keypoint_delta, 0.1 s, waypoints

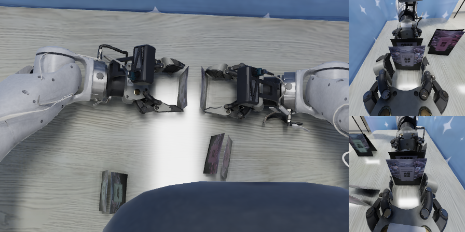R 67 984 219, -97 22 5, 5 -1 100, 75. L 11 971 221, 97 23 -4, -4 1 -100, 74. Camera 1030, 0 99 17, 100 0 0

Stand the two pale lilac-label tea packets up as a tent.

R497506499500498510499499488 L501506499501499511501500490
